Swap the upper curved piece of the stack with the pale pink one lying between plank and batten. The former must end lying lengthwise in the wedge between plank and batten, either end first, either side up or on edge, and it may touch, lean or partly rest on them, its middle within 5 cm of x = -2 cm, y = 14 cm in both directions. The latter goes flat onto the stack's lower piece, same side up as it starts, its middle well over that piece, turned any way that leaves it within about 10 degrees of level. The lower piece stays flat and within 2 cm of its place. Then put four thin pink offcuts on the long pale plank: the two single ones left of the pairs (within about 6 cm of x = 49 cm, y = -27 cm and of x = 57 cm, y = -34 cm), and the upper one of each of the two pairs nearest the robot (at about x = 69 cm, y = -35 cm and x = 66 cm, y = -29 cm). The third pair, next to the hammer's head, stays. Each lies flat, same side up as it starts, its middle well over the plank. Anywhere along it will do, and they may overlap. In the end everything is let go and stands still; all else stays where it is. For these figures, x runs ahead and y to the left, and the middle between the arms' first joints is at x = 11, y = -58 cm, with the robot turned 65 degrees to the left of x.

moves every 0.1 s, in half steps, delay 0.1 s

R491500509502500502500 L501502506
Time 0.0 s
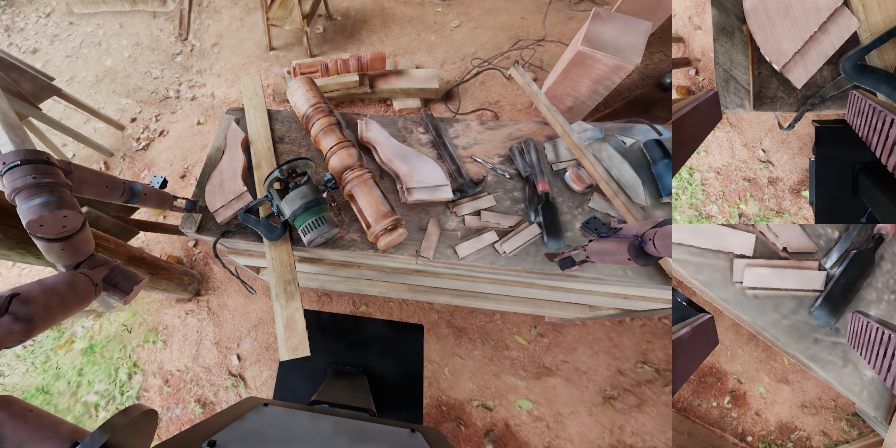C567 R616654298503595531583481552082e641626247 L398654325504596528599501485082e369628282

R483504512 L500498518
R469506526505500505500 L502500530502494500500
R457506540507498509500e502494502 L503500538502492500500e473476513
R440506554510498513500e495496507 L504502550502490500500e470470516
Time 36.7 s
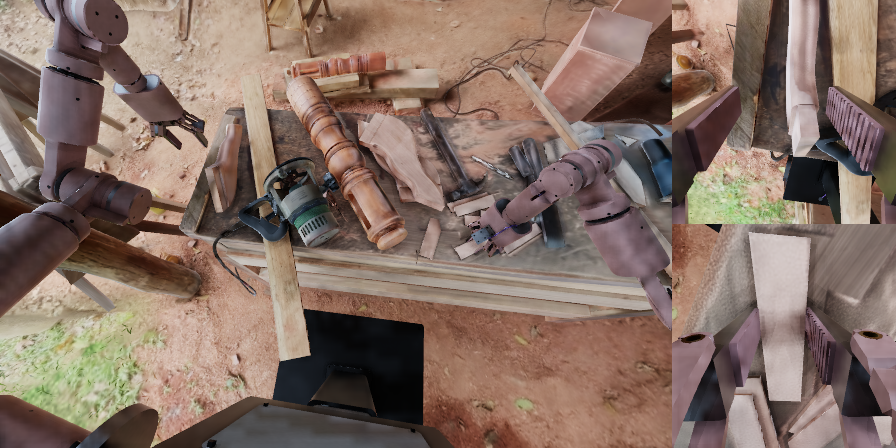C567 R583686308496600499458499591031e627619261 L401639363499600507600501506061e389592306

R504492501487502528490
R504496501483502538490
R504496501481502541490
R504496501481502541490
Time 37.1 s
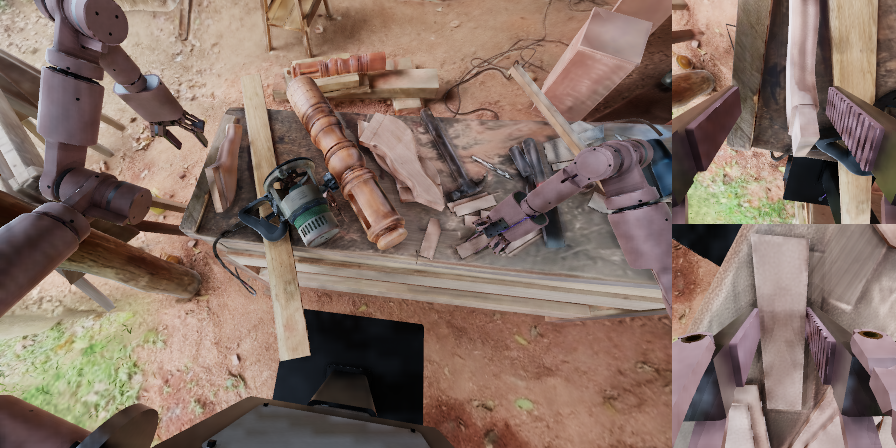C567 R584685308471595488458499591031e630618260 L401639363499600507600501506061e389592306

R502496502484502534490
R502498500487502526490
R500492500494502513490
R500486500
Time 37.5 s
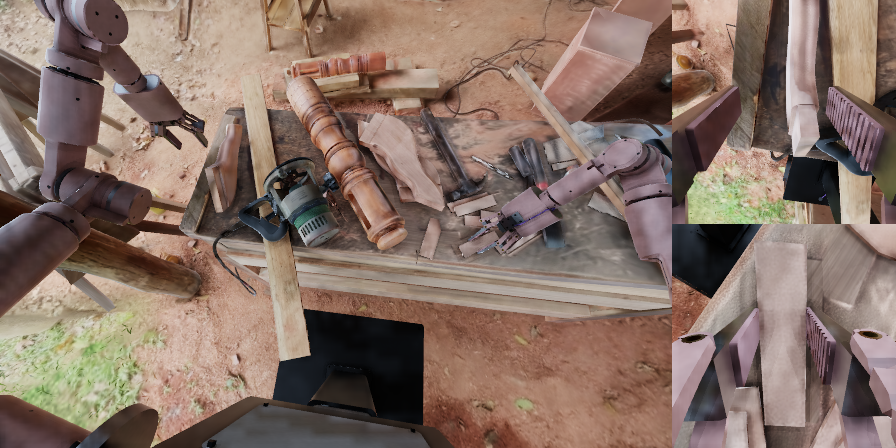C567 R585684308453586479459500591031e631616262 L401639363499600507600501506061e389592306

R500480502
R500478502
R500488500
hold
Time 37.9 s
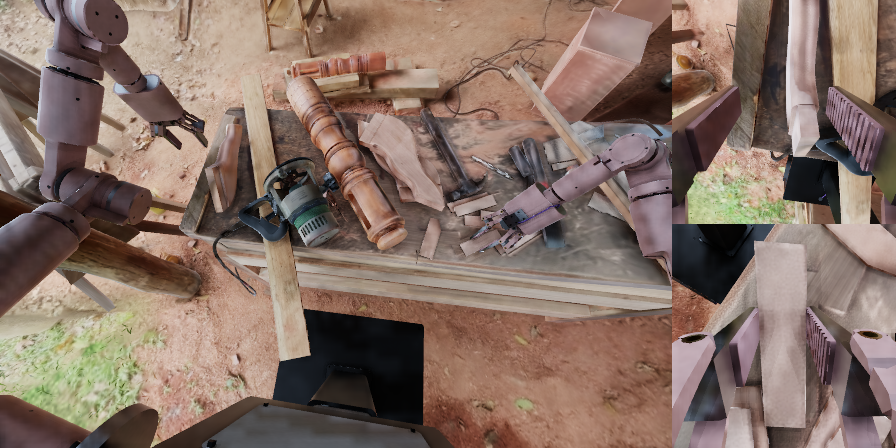C567 R584681308453586480459499591031e631615262 L401639363499600507600501506061e389592306

hold
hold
R494490499
R487482496
R466470488500504500490
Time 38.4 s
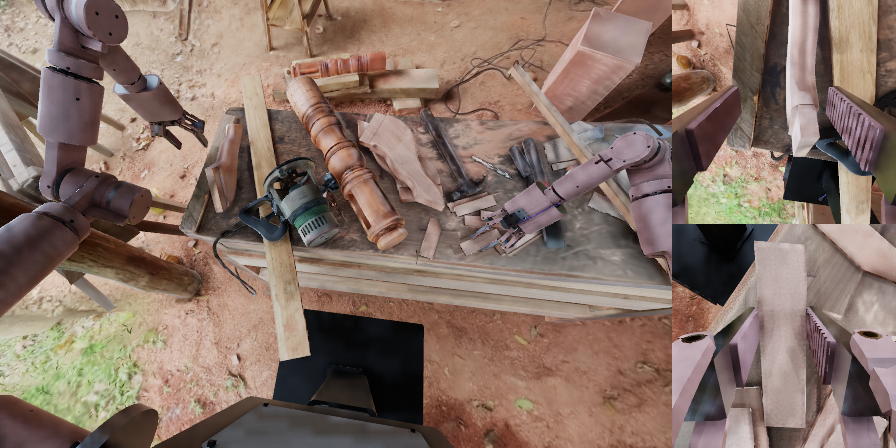C567 R583679307453586480459499591031e631616262 L401639363499600507600501506061e389592306

R449464480500506500490
R422466469502506500490
R400470460502510500490
R381480452500510500490
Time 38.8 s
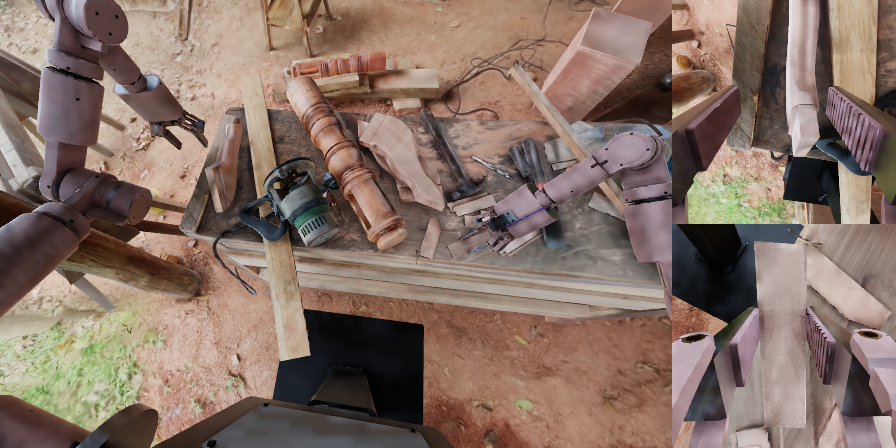C567 R564671300452586484468499595031e626621260 L401639363499600507600501506061e389592306

R371488447500510500490
R366490446502512500490
R367492448502512500490
R363492454500510502490
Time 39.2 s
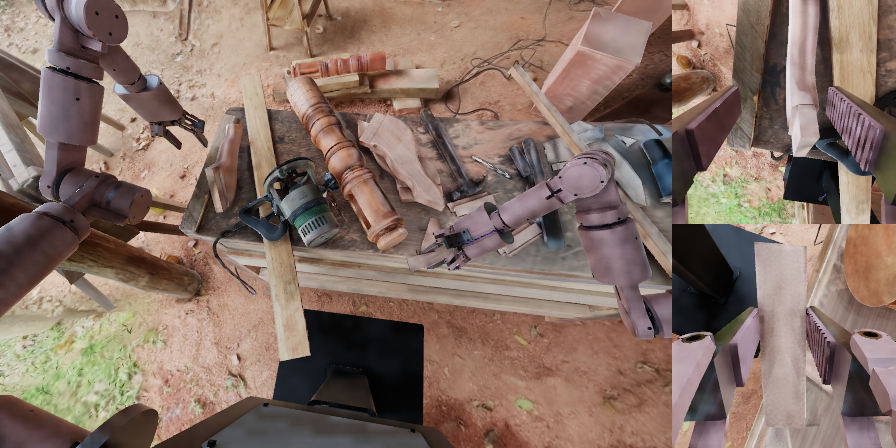C567 R540669291452587489477499597031e614627258 L401639363499600507600501506061e389592306

R360494463500510502490
R358496473502512500490e388512494
R355498482500512500490e382502492
R353500486500512502490
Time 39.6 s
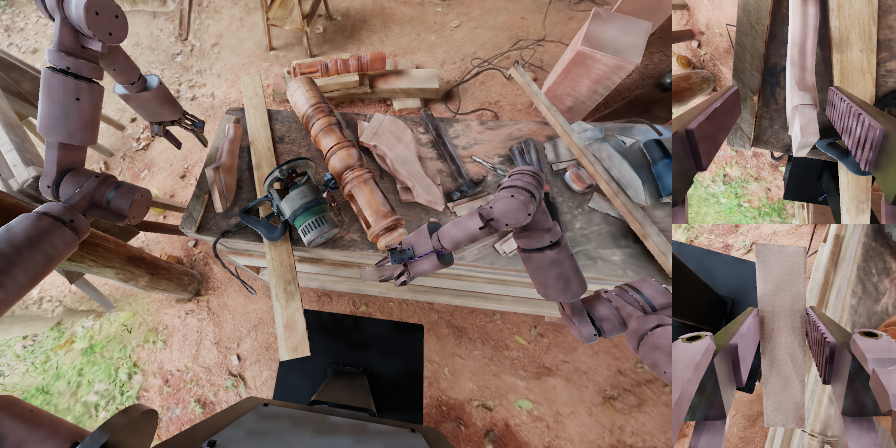C567 R507669285450587495488499599031e590629256 L401639363499600507600501506061e389592306

R356502490500510500490
R354502490500510500490
R354500490500512500490
R366506488500510500490
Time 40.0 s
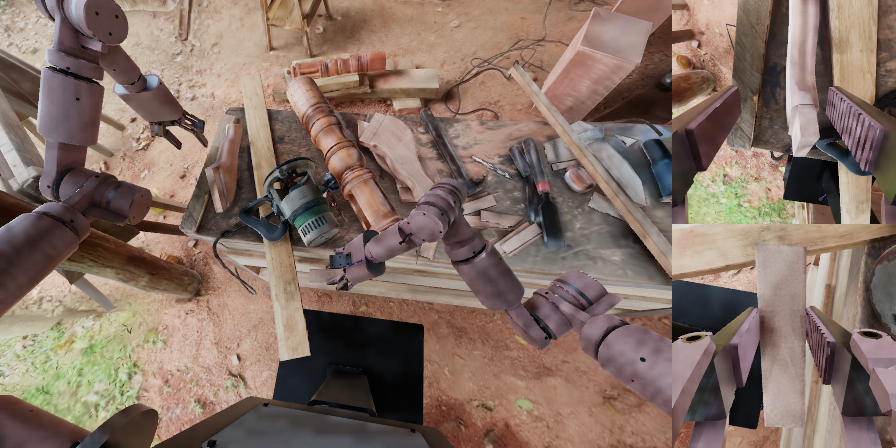C567 R480670285450587499497499600031e571624254 L401639363499600507600501506061e389592306

R376510489500508500490
R398522490500508500490
R414530490
R443534495500502500490
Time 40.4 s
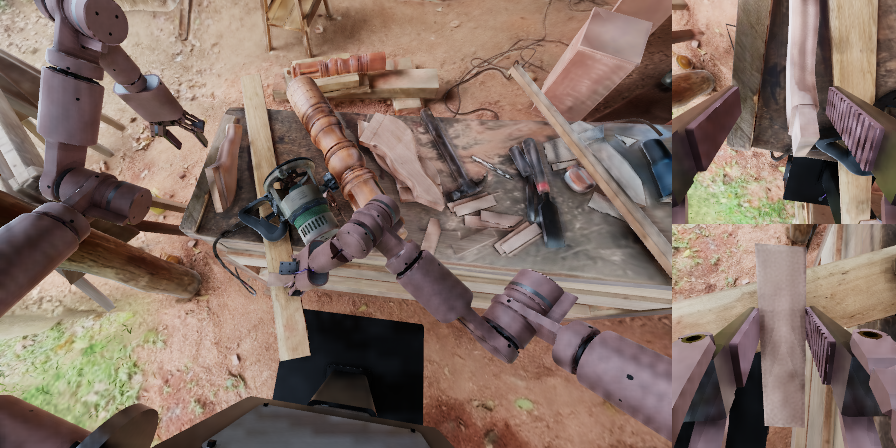C567 R456676283450587502502499600031e553615250 L401639363499600507600501506061e389592306

R463532494
R481526496
R492520497e497486508
R498512498e503488512
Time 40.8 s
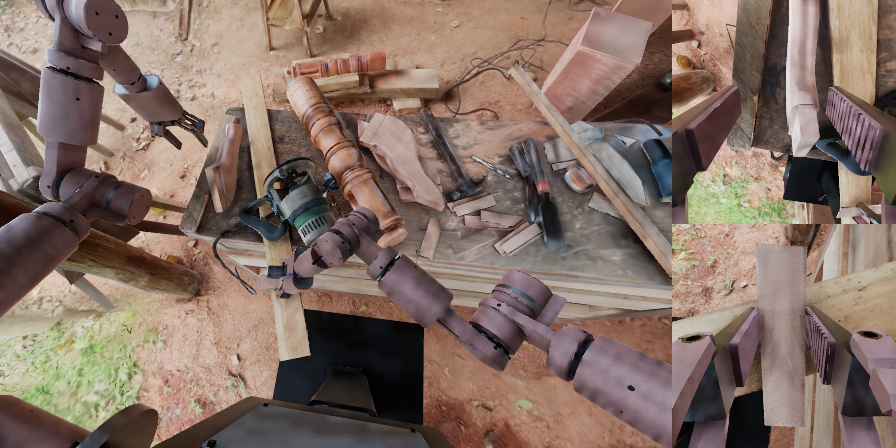C567 R451680282450586502502500600031e549611249 L401639363499600507600501506061e389592306

R502508502
R500504502500502498514
R500500500498502498513
R500498500500500500510
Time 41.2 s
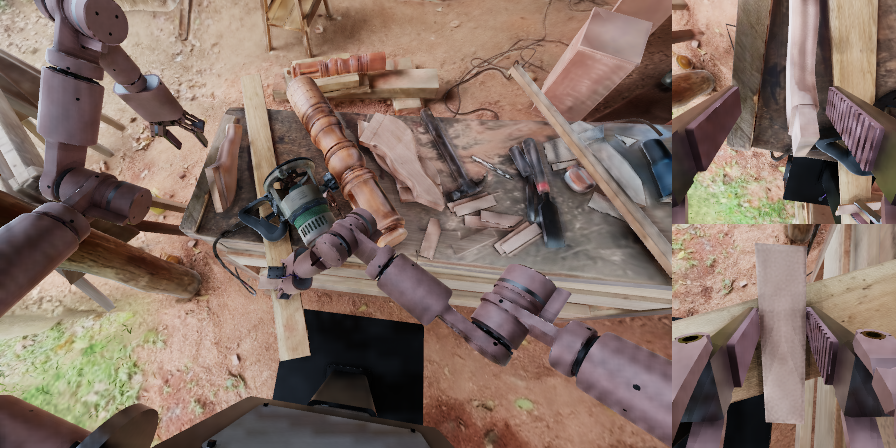C567 R452682283451587502503500600041e550610251 L401639363499600507600501506061e389592306

hold
hold
hold
hold
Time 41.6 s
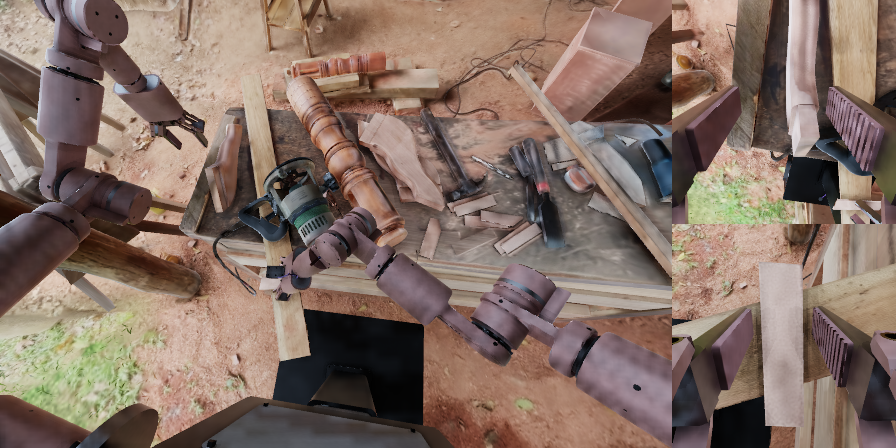C567 R452681283450587502503499600042e550610251 L401639363499600507600501506061e389592306

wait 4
R502490500
R504480500
R525464503500506500500
R543450505500512498500
R580452508497526494500
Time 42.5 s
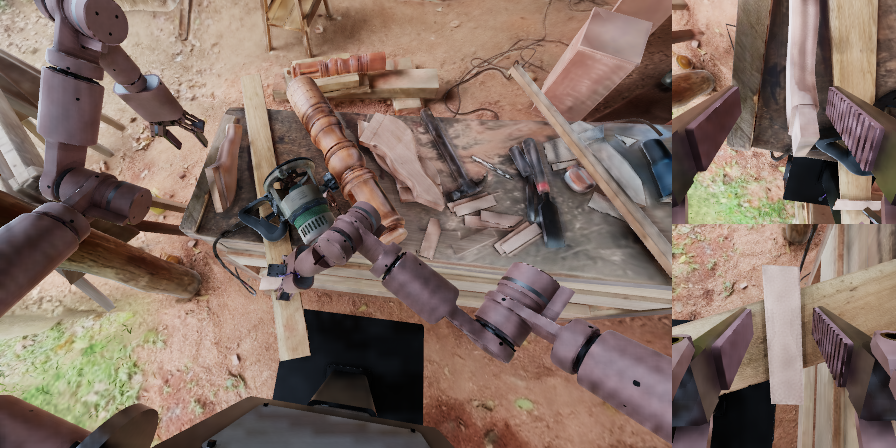C567 R457673283451587504508500600042e555613252 L401639363499600507600501506061e389592306

R608454509497538490500e568536526
R632472510494554487500e571538519
R647486512490568485500
R656498509488576483500
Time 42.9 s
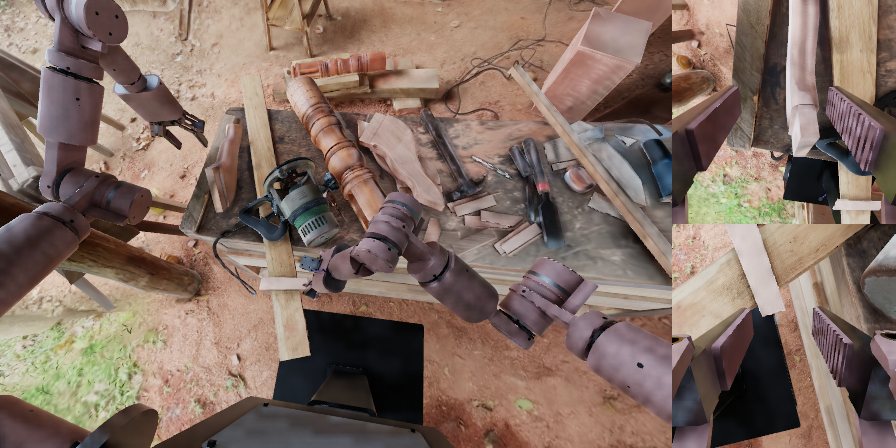C567 R484667284464592515548504588042e567621255 L401639363499600507600501506061e389592306

R658504507488580483500
R655504511486580484505
R653504517484580484505
R642502541484578488509
